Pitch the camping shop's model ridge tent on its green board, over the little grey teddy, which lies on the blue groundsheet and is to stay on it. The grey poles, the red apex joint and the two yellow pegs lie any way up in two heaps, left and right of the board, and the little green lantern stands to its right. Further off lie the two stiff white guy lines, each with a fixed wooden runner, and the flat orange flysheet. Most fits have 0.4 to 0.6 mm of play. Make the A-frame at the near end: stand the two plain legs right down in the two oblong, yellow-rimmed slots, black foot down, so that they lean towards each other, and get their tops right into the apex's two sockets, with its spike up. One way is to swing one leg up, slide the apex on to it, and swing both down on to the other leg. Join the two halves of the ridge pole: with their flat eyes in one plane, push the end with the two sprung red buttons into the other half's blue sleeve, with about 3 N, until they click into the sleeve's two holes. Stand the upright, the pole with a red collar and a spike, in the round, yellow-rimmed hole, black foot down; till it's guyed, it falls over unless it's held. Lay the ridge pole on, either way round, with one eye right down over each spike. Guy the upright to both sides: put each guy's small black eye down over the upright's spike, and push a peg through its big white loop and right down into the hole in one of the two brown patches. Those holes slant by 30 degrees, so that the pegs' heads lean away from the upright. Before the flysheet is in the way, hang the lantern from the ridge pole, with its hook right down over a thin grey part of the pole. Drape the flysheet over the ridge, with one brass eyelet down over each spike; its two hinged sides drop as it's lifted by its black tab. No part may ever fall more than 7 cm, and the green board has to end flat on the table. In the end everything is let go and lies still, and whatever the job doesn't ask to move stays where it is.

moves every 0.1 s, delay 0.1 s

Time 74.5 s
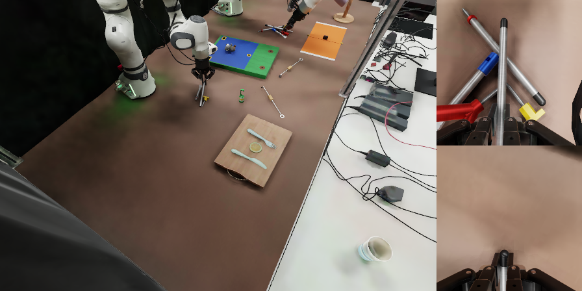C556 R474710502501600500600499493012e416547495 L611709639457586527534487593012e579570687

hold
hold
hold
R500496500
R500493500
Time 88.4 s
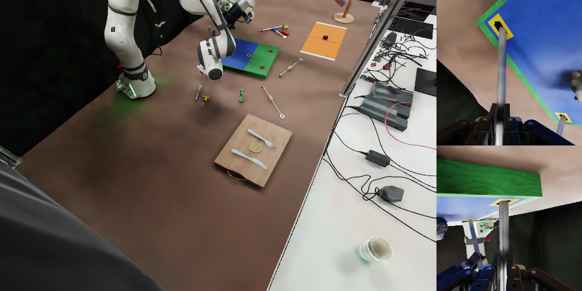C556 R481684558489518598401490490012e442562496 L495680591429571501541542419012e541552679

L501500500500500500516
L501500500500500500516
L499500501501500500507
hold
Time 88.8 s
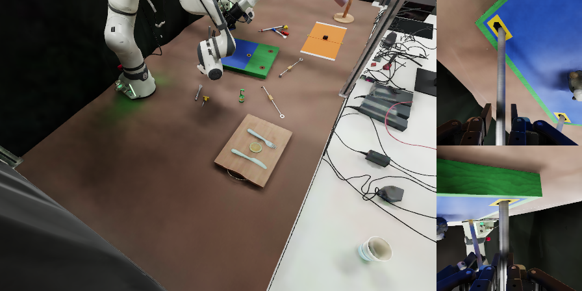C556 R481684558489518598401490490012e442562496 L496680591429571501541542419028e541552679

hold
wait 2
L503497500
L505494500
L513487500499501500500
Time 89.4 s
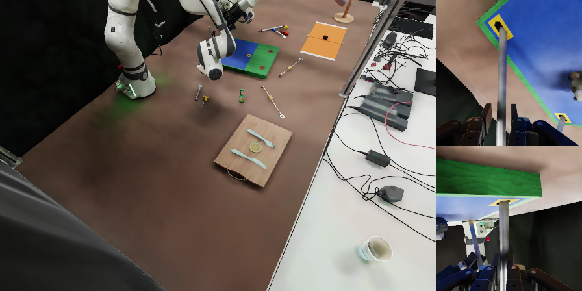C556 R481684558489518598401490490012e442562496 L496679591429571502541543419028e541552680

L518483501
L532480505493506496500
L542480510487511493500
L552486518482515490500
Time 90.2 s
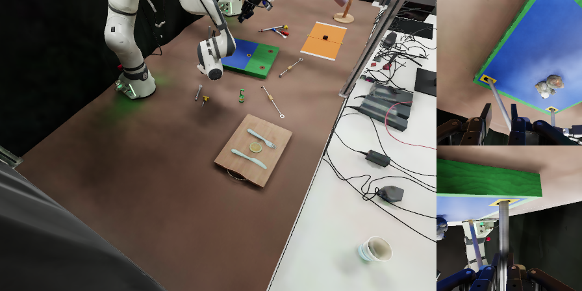C556 R481684558488518598401490490012e442562496 L531671600444583494514503401028e534546695

L562513529482521486500
L560515529483521487500
L557515529485521487500
L555516528486521486500
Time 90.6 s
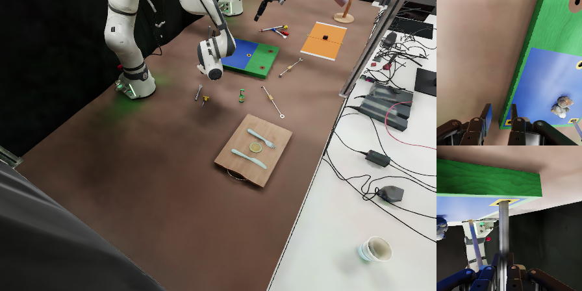C556 R481684558488518598401490490012e442562496 L557677612458590487480478405028e532544699

L556517527486521486500
L557520528487522485500
L557522528488523484500
L555525526489524483500
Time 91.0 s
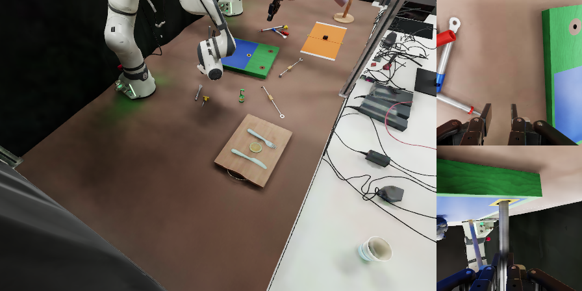C556 R481684558488518598401490490012e442562496 L581684624473594480445468423028e536545701

L552526524490524483500
L545528519491524483500
L537528515491523483500
L521521507494516487500
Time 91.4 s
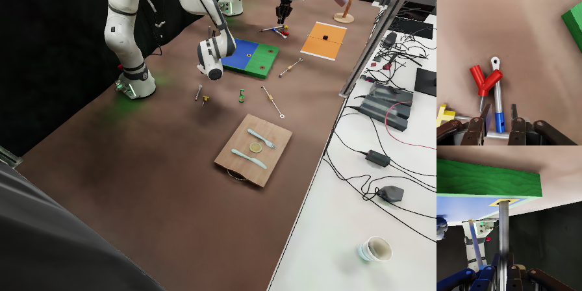C556 R481684558488518598401490490012e442562496 L602695633489596474414478454028e546547699

L510513503496509492500
L502503498498504497500
hold
hold
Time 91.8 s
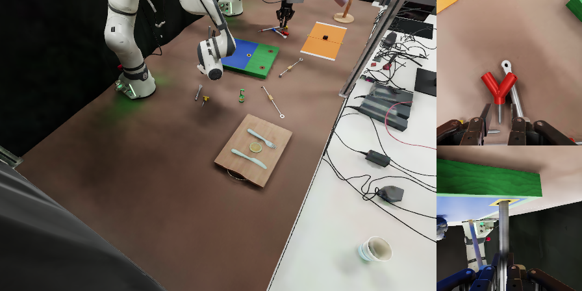C556 R481684558488518598401490490012e442562496 L606700634495595470408484465028e551549696

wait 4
L500503499
L500506499
L501508498
L501508498
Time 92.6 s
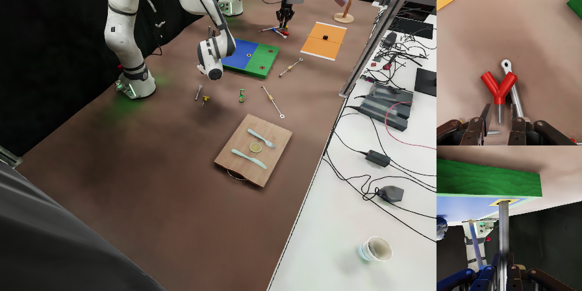C556 R481684558488518598401490490012e442562496 L606702634495595470407484466028e552549696

L500507498500499500500
L500507499
L501507498
L501507498
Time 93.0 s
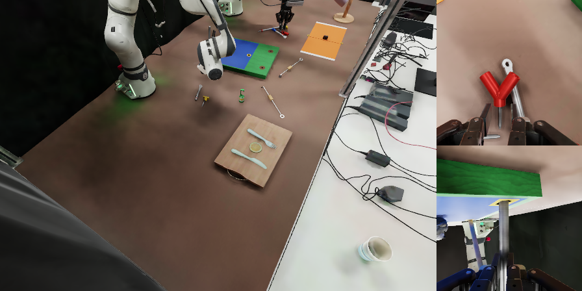C556 R481684558488518598401490490012e442562496 L606704634495595470408484465028e555551695

L500505498
L500505500
L501506500
L501508500
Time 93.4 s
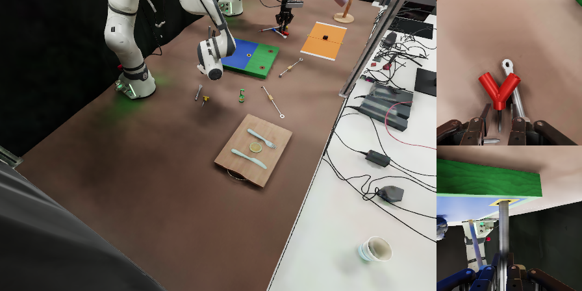C556 R481684558488518598401490490012e442562496 L606707633495595470408484465028e557552694

L501509499
L500506499
L500503500500499499472
L500500500500500500472
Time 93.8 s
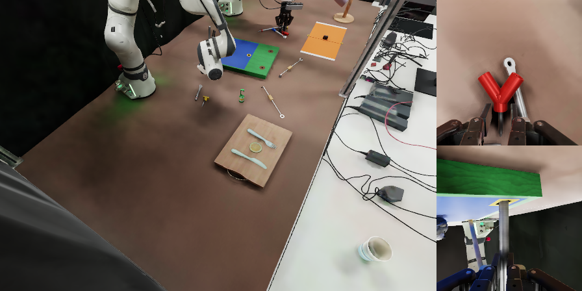C556 R481684558488518598401490490012e442562496 L606709633495595470408484465026e559553693

L500500500500500500476
L500499500500500500483
L501499501500500500483
L500500501500500500483
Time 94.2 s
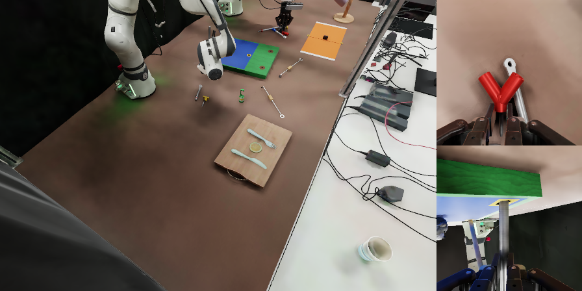C556 R481684558488518598401490490012e442562496 L606709633495595470408484465017e559554693

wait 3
L500496500
L500492500
L500482500
L499476501
L496471499503499502490
L492470498505499505490
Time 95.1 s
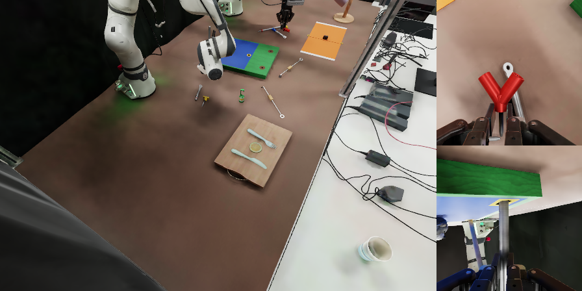C556 R481684558488518598401490490012e442562496 L606701633495595470408484465017e553550695

L481469491510498510490
L472467486513496513490
L460468479516496514490
L454469475516496514490
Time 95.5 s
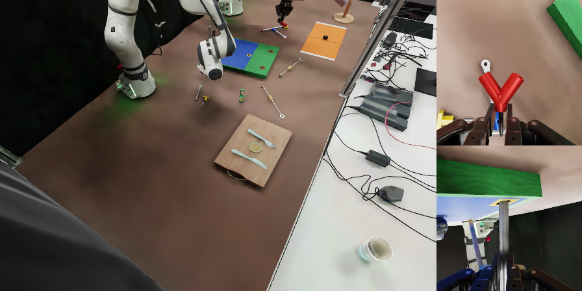C556 R481684558488518598401490490012e442562496 L596688628481597484413476458017e544546698

L449473473516496514490
L450475471516496513490
L448478470517496513490
L448479470517496513490
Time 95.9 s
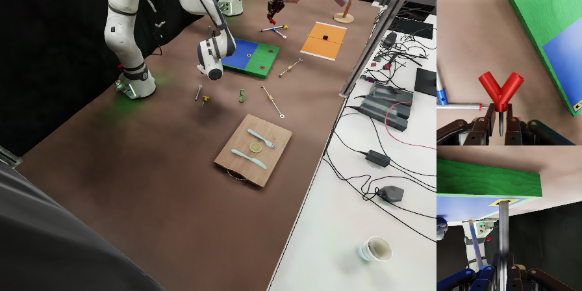C556 R481684558488518598401490490012e442562496 L574677617462592504421470447017e542547695

L444477468517497513490
L440477466518497513490
L439478465518497513490
L442480466518497513490
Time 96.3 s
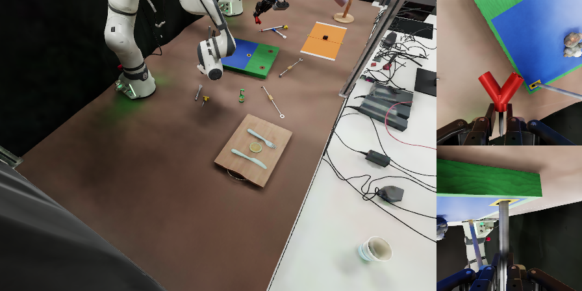C556 R481684558488518598401490490012e442562496 L549667605445580525429471435017e549553684

L445481468518497512490
L445482468518497512490
L444483468518498511490
L445484469519498512490
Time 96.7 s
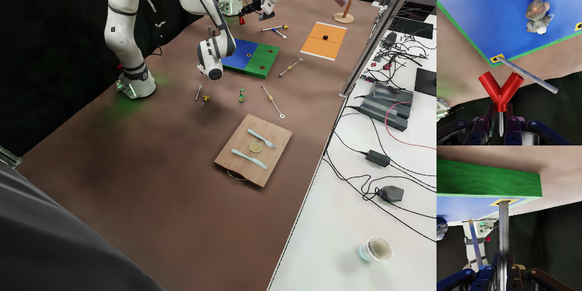C556 R481684558488518598401490490012e442562496 L524659592431560541437478426017e555565668

L446485469520499512490
L445487469521499512490
L450492474522500512490
L456495478523501513490
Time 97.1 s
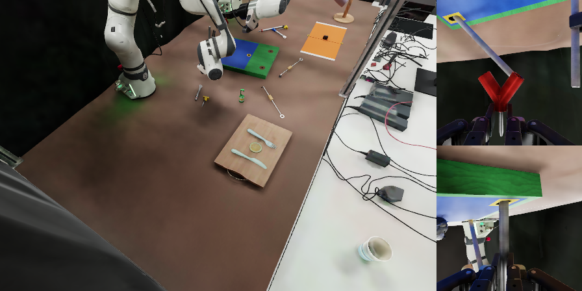C556 R481684558488518598401490490012e442562496 L503654582423536552441489420017e556582653

L473500487518501510490
L486503491512500507490
L497498497505500502490
L501495499
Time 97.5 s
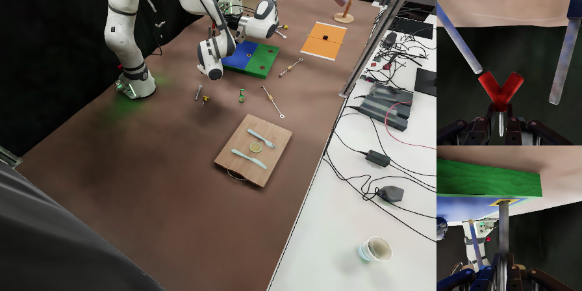C556 R481684558488518598401490490012e442562496 L489654576420508559441502419017e553604641

L500499499
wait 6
L500501501
L500502503500499501490
L501504504
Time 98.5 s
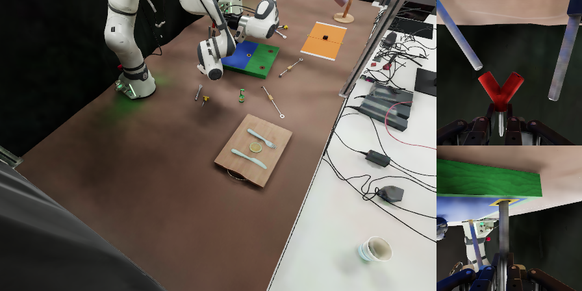C556 R481684558488518598401490490012e442562496 L489654576420508559441502419017e553604641

L502505505
L502504504
L501505505
L502506505
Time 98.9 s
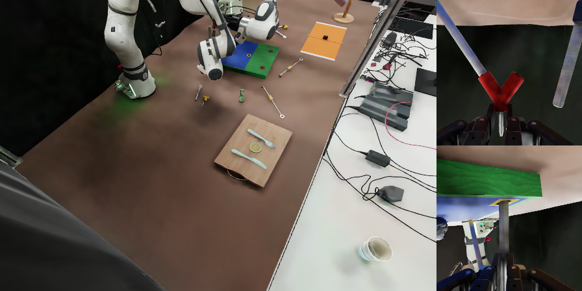C556 R481684558488518598401490490012e442562496 L490656578419507559441502419017e555604642

L503506505
L503507505
L502507505
L501506504
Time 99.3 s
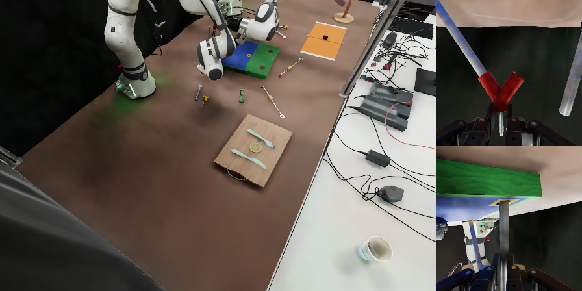C556 R481684558488518598401490490012e442562496 L490658579419507559441502419017e555603642

L501503502
hold
hold
hold
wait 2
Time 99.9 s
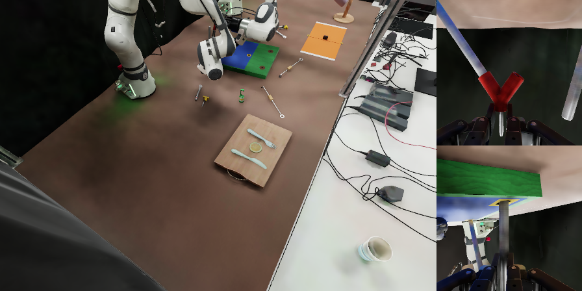C556 R481684558488518598401490490012e442562496 L491659580419507559441502419017e556603643

hold
L501500502
L501499503499500501490
R501501501498500500490 L503497506497500501490
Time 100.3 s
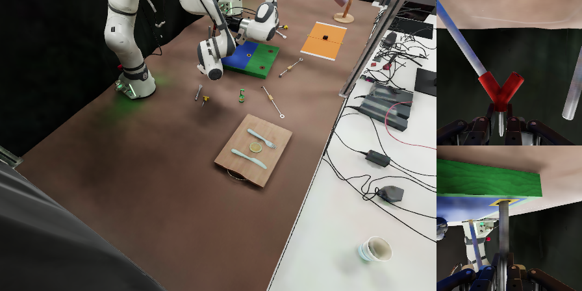C556 R481684558488518598401490490012e442562496 L491659580419507558441501419017e556602643

R501501503497500501490 L503495509496500502490
R503502506492500503490 L504493511494501502490
R503503508489500504490 L504493511494501502490
R503504509487500505490 L504494510495500502490
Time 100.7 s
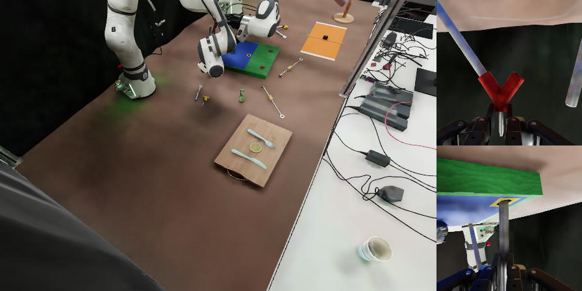C556 R482685559487524596401486490012e440561497 L492657583419509558441494419017e557597645

R503504508488500505490 L503494510495500502490
R503504507488500505490 L502496507497500502490
R503505507488500505490 L501498505498500501490
R502505507488500504490 L500499502
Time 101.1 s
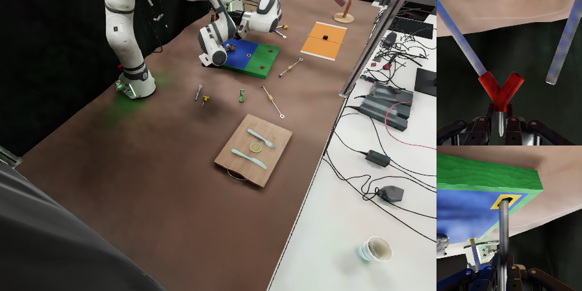C556 R483687563485539591403477494012e434557500 L494655587419511558441487420017e558592648

R502505506489500504490
R501504504492500503490
R501502502495500502490
hold
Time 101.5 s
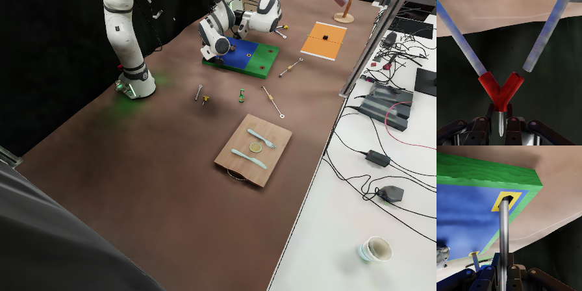C556 R484689565482550585404471497012e431555503 L494655587419511557442487420017e559591648

hold
hold
hold
R500500500500500500516
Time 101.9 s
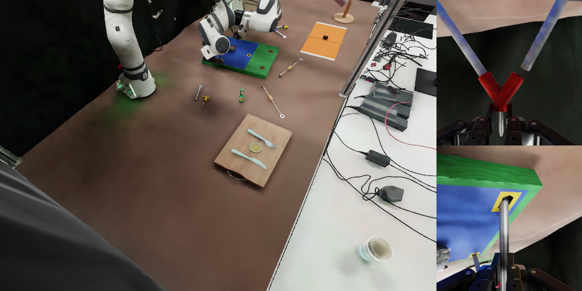C556 R484689565482551584404471497012e431555503 L494655587419511557442487420017e559591648

R500500500500500500516
R500500500500500500516
R499497502501500500508
R500498502
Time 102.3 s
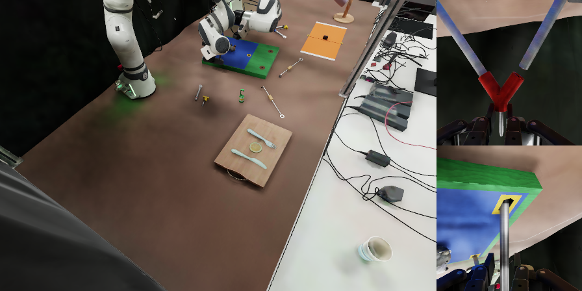C556 R484689565482551584404471497028e431555503 L494655587419511558441487420017e559591648

R501498501
hold
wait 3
L499502497501500499490
L498504495503500499490
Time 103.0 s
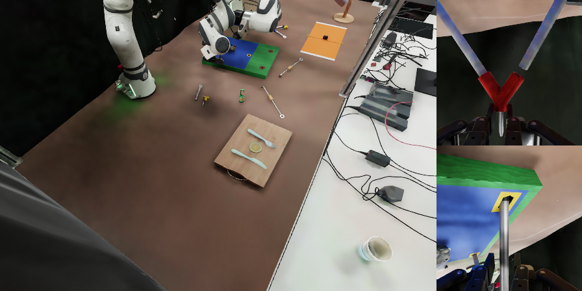C556 R484689565482551584404471497028e431555503 L494655587419511557442487420017e559591648

L498503496
L498503497502500499490
L499503496503500498490
L498504494503500498490
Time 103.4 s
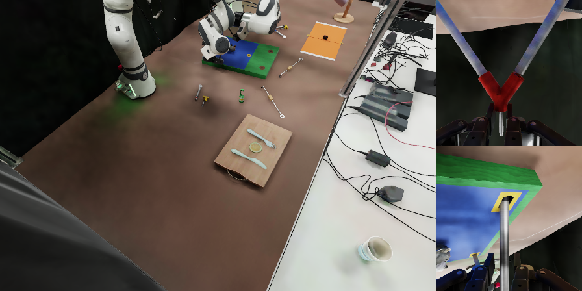C556 R484689565482551584404471497028e431555503 L493656585419510557442491419017e558594647

L497505494503501499490
L498505494503501499490
L499505495503501499490
L499505495503500498490
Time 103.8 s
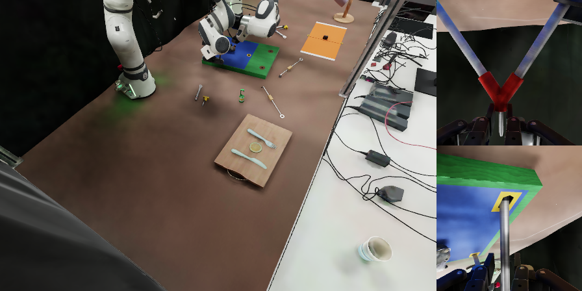C556 R484689565482551584404471497028e431555503 L492657583419509558441495419017e557597645

L498505496504500498490
L499504497503500499490
L500503498
L501503499
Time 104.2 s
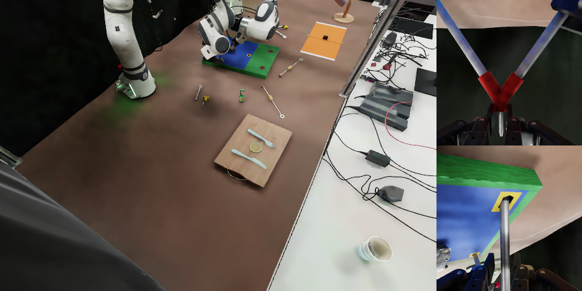C556 R484689565482551584404471497028e431555503 L491658581419507559441500419017e556601643

L500503499
L499503499
L499503499
L499503499
L500503499
L500503499
L500503499499500499516
L500503499499500499516
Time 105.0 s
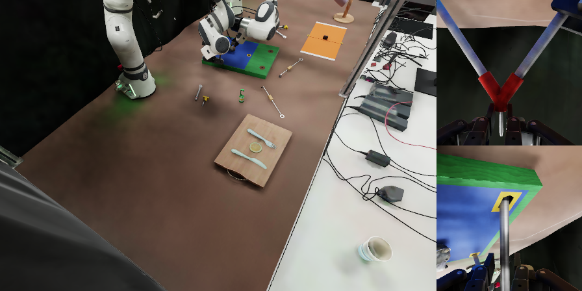C556 R484689565482551584404471497028e431555503 L491658581419507559441500419017e556601643

L499503499499500499516
L499498500500500500508
L500497500
hold
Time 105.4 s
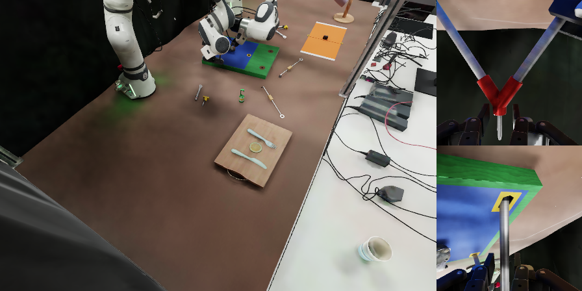C556 R484689565482551584404471497028e431555503 L491659581419508559441500419033e556601643

hold
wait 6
R500498497 L503500498
R501496494 L506500495
R502492487 L513499491
